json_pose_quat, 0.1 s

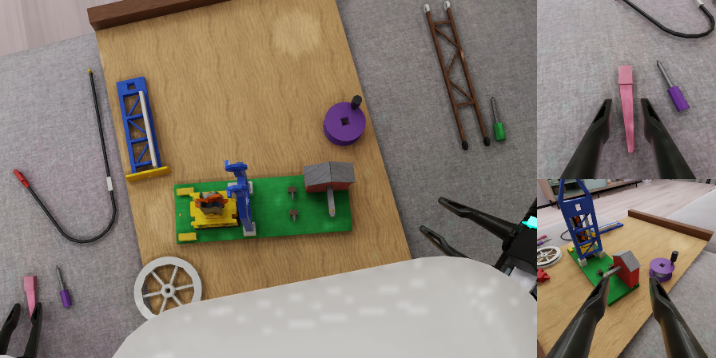R 207 -183 152, 71 66 -25, 68 -73 0, 32. L 205 335 0, 83 -17 -54, -15 -99 8, 23. Camera 163 17 781, 19 -4 -98, -20 -98 0
{"right": {"position": [0.207, -0.183, 0.152], "rotation": [0.225, -0.736, -0.290, -0.569], "gripper": 0.032}, "left": {"position": [0.205, 0.335, 0.000], "rotation": [0.071, 0.875, -0.047, 0.476], "gripper": 0.023}}

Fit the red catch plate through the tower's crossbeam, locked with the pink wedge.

{"right": {"rotation": [0.226, -0.735, -0.289, -0.570]}, "left": {"position": [0.207, 0.335, -0.001], "rotation": [0.076, 0.873, -0.044, 0.481]}}
